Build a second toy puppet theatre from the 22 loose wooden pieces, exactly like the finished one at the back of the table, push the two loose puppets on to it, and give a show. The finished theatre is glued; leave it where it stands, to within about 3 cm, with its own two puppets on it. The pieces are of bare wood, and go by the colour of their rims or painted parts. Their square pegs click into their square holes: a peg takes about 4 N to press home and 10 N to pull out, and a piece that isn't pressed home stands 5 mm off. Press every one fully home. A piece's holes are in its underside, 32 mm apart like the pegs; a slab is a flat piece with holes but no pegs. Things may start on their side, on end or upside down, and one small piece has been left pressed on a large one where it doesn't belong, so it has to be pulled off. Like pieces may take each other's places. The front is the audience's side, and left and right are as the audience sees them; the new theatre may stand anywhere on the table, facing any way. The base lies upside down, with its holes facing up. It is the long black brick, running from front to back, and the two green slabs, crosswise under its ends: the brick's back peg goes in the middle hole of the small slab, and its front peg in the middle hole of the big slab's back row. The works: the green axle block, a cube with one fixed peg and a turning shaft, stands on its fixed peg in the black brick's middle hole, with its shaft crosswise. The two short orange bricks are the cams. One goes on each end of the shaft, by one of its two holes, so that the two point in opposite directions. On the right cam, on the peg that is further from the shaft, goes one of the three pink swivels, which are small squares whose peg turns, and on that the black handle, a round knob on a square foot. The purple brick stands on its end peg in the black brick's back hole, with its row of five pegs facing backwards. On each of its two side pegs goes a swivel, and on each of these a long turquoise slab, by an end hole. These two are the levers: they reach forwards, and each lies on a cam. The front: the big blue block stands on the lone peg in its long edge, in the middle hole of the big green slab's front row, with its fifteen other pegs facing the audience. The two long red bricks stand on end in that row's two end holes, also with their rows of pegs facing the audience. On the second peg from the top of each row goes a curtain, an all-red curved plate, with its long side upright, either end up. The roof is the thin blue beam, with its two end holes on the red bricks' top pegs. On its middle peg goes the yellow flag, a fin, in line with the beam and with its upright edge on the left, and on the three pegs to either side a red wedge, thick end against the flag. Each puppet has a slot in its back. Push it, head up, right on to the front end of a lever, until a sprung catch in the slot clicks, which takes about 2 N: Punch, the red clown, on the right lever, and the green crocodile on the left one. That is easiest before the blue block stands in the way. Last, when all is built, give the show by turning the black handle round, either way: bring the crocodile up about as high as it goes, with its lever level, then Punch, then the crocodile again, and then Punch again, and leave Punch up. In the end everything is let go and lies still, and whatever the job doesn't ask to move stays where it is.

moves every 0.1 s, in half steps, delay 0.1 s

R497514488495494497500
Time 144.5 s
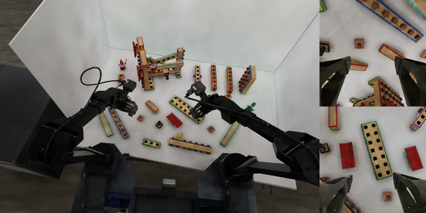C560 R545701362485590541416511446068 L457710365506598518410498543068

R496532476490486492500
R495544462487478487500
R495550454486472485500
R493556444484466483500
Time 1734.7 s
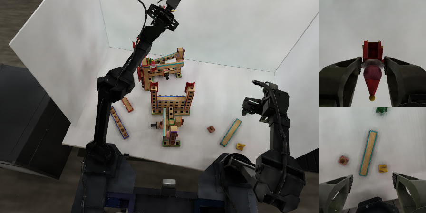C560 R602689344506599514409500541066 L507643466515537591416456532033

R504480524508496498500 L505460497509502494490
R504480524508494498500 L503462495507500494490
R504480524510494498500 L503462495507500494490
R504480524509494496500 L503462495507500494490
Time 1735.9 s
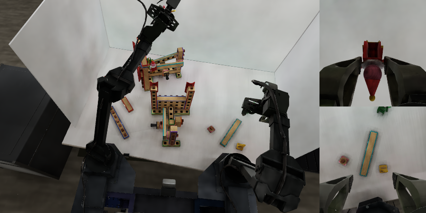C560 R601689344506599514408500540066 L507643466516537591416457532033

R501480522508496498500 L503462495507500496490
R503480522508496498500 L540436487514510489490
R503480522508496498500 L578408476523518482490
R504480524510496498500 L606384463528526477490
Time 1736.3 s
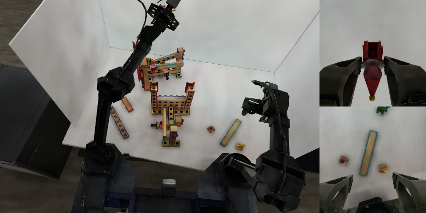C560 R602689344506599514409500541066 L509640466518535592416457533033

R501480522508496498500 L620380451529528477490
R501480522508496498500 L616376444529528475490
R504480524507496496500 L607376440527528475490
R505480521509496496500 L602378435527526473490
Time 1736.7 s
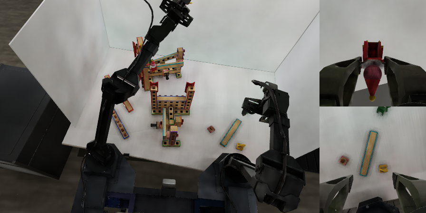C560 R601689344506599514409500541066 L527627459535521591417462540033

R503480522508496498500 L601378429527526473490
R501480522508494498500 L575402442519520477490
R501482522508496498500 L551424455514514482490
R503482520508496498500 L531436466511510485490
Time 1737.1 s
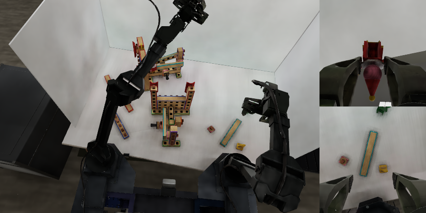C560 R601689344506599514409500541066 L543615450548508587419466548033

R503480522508496498500 L526442469509510486490
R503482522507494496500 L526446469509510488490
R501480522507494496500 L531444466509510488490
R503482522508496498500 L536442461509510486490
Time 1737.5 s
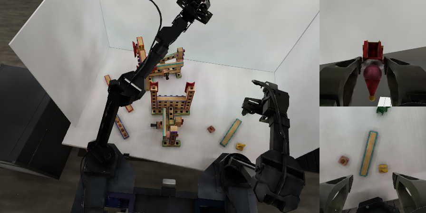C560 R602689344506599514409500541066 L546612448551505586420468550033

R503482522508496498500 L529442465509508488490
R501482522508494498500 L529452467507508488490
R503480522508496498500 L528462471503508487490
R503480522508496498500 L532468468501508487490
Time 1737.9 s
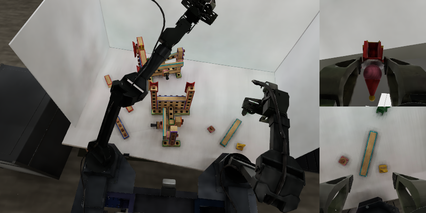C560 R602689344506599514409500541066 L551611445555503584421469553033

R504480524508496498500 L530468468501508487490
R504482524508494498500 L532470468501508487490
R504480524510494498500 L532472468501506487490
R504480524509496496500 L530470468501506487490
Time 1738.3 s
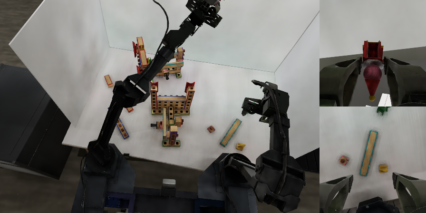C560 R601689344506599514409500540066 L556613442557504582422472556033

R503480522507496496500 L526468471502506489490
R503480522508496498500 L521470475500506490490
R503480520508496498500 L521480475498506490490
R501482522508496498500 L519482477498504492490
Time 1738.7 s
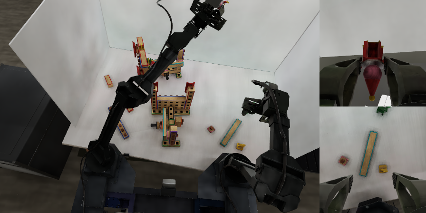C560 R601689344506599514409500540066 L561615440559506581423476558033

R503480522507496496500 L523484474498504492490
R503480522507496496500 L523490476496504493490
R503480522508496498500 L521486477498504492490
R503482522508496498500 L520488479498504492490
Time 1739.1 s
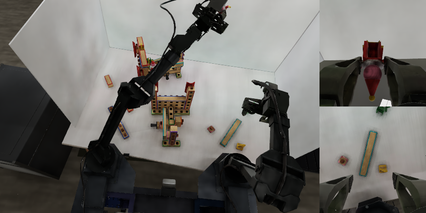C560 R602689344506599514409500541066 L564620439560510580423478560033

R504480524510496498500 L520480479498504490490
R501482522508496498500 L518488479496502493490
R502480524508494498500 L516486480498502492490
R503480522507494496500 L519484477498502492490
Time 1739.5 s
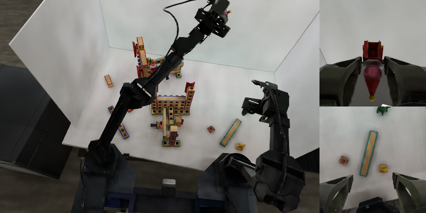C560 R601689344506599514409500541066 L567625438560513579424480562033

R503480522507496496500 L518490479496502493490
R503480522507496496500 L520498479495504495490
R503480522508496498500 L520492479496504493490
R501482522508494498500 L519488477496502493490
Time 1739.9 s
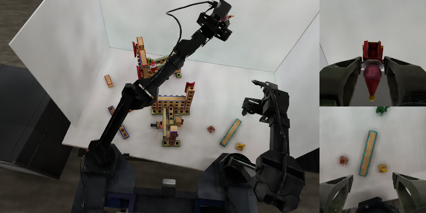C560 R602689344507599514409500541066 L569629436560517578424483563033

R504482524508494498500 L516490482497502495490
R504480524508494498500 L518490479497502495490
R503480522507496496500 L515482478498502492490
R503482522508496498500 L516486480496502493490
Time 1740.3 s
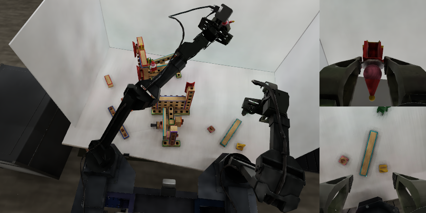C560 R601689344506599514409500540066 L572635436560522577424485564033

R503482522507496496500 L519486477496502493490
R504480524510496498500 L520496479497502495490
R504478524510496498500 L519484477498502492490
R503480522508496498500 L518486479497502495490
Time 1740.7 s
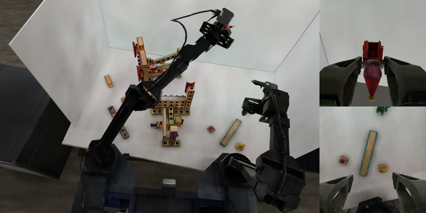C560 R601689344506599514409500541066 L574640434560526576424487564033

R501480522508494498500 L518488479497502495490
R504480524509496496500 L517486477498502492490
R503482522507494496500 L517486477498502492490
R503480522508496498500 L517488477497502495490
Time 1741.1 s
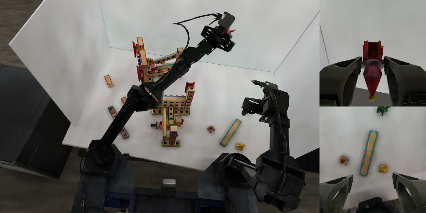C560 R601689344506599514409500541066 L576645433559531575424490564033

R501480522508496498500 L515490478497502495490
R503480522508496498500 L518494479497502495490
R503482522507494496500 L519494477497502495490
R503480522507496496500 L519498477495502495490
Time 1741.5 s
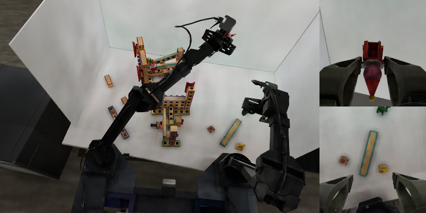C560 R601689344506599514409500541066 L578650431559534573424491565033

R503480520508496498500 L518496479497502495490
R503480522508496498500 L519492477497502495490
R503480522508496498500 L516494480497500495490
R501482522508496498500 L519496475495500495490
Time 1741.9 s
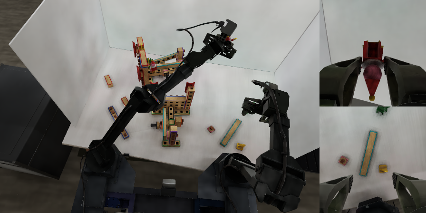C560 R602689344506599514409500541066 L579655429558539572424493565033

R504480524510496498500 L516494480497500495490
R504480524508494498500 L516498480495500497490
R503480522508496498500 L517498477495502495490
R503482522507496496500 L518494479497500495490
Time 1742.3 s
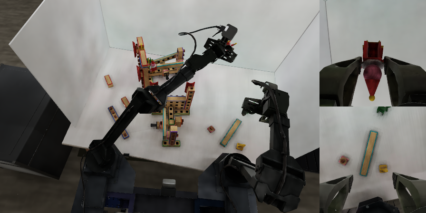C560 R601689344506599514409500541066 L581662427557544570424495565033

R503480522509496496500 L518486479498500492490
R504480524510496498500 L518490479497500495490
R501482522508494498500 L514488480497500495490
R503482522508496498500 L517492477497502497490
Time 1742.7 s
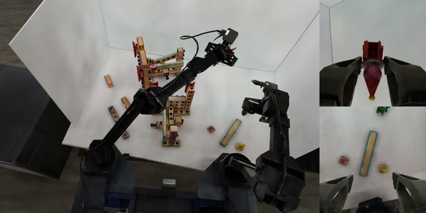C560 R601689344506599514409500541066 L582667425556548568424497565033

R503482522507496496500 L516486480497500495490
R503482522508496498500 L517490477497500495490
R503482522508496498500 L517482477498500492490
R503482522508496498500 L519482477498500492490
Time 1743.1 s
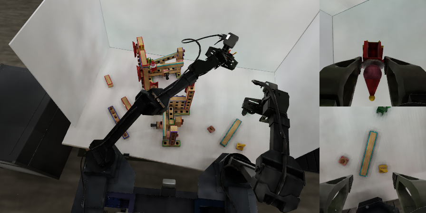C560 R601689344506599514409500541066 L584672423554552566423498564033

R503480522507494496500 L516492480497500495490
R503482522508496498500 L516492480497500497490
R503482522508496498500 L515490478497500495490
R503480522507496496500 L515488478497500495490
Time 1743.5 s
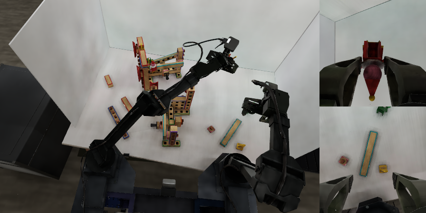C560 R601689344506599514409500541066 L585678421553556564423499564033

R503480522507496496500 L515488478499500494490
R503482520508494498500 L515496478497500497490
R499480523508494498500 L517500476495500497490
R503480522508496498500 L517500477495500497490
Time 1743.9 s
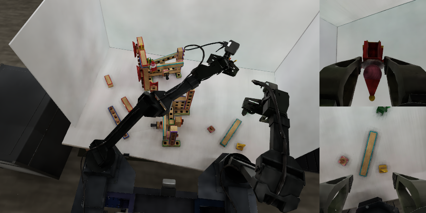C560 R602689344506599514409500541066 L586682418551559562423500563033

R504482524508496498500 L518486479498500492490
R501480522508496498500 L516480482498500492490
R501482522508496498500 L517486476497500495490
R503480522507496496500 L513486478497500495490
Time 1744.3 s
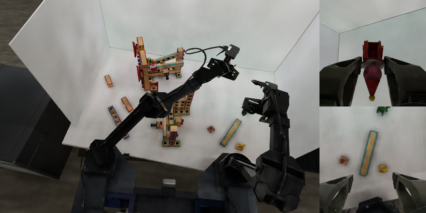C560 R601689344506599514409500541066 L587688416550563560422501563033

R503480522507494496500 L517492476497500497490
R504480524508494498500 L517494476497500497490
R501482522508494498500 L519494475497500495490
R503480522508496498500 L517488477497500495490
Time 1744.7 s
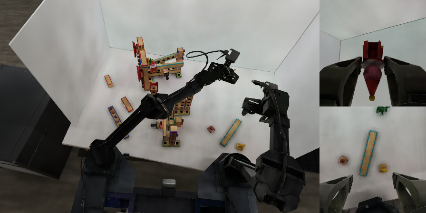C560 R602689344506599514409500541066 L587693413547567557422502562033

R504480524508496498500 L513492478
R504480524508496498500 L513492478497498497490
R501480522508496498500 L515488476497498497490
R503480522507496496500 L515488478497500497490
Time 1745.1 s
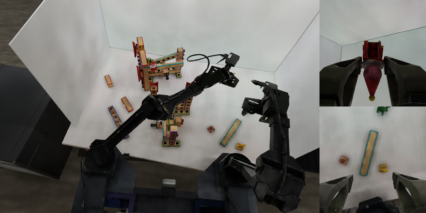C560 R601689344506599514409500541066 L587699410545570555421502562033

R503480522509494496500 L517486477499500494490
R503482522508496498500 L518484479498498492490
R503480522508496498500 L517492476497498495490
R504480524508496498500 L515498476496498499490
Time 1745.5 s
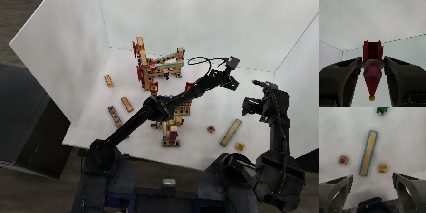C560 R601689344506599514409500541066 L588703407543573553421503561033

R504480524509496496500 L516492474
R501482522507494496500 L515490478499500496490
R503482522508496498500 L516484480499500494490
R501480522508496498500 L515486478497498497490
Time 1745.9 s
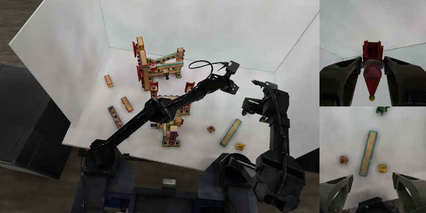C560 R602689344506599514409500541066 L588708404541576550420503560033

R501480522508496498500 L513494476495498497490
R503480522508496498500 L515494476497498497490
R504482524508494498500 L517484477499498494490
R503482522508496498500 L516492474497500497490
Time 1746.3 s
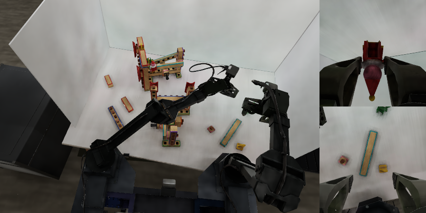C560 R601689344506599514409500541066 L588713401537580547419503559033

R504480524509496496500 L517490476
R501482522508496498500 L513496476497498497490
R505480521507496496500 L515496476497498497490
R501480522508496498500 L511500477498498499490
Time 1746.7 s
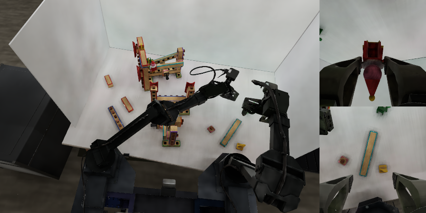C560 R602689344506599514409500541066 L588717398535582545419503558033

R503480522508496498500 L511498479498498499490
R503480522508496498500 L513496478497500497490
R504482524508496498500 L513494478497500497490
R501482522508496498500 L514488482
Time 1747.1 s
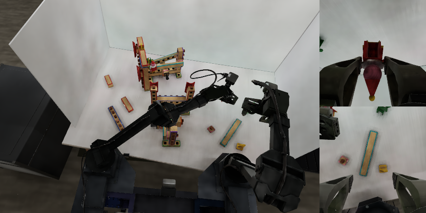C560 R601689344506599514409500541066 L587722394532585542418502557033

R504480524509496496500 L514490480499498496490
R502480524508496498500 L513490485
R502480524508496498500 L516482488
R501482520508496498500 L515478492503500493490
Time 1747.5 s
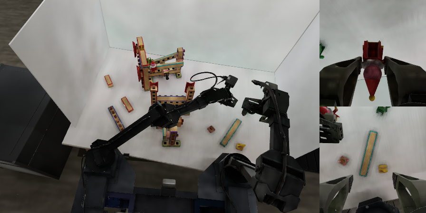C560 R602689344506599514409500541066 L587726392530586541418502557033

R501482522508496498500 L515482494
R503480522507494496500 L514486497
R503480522508494498500 L514484499503500495490
R501482522508494498500 L514482499503500495490
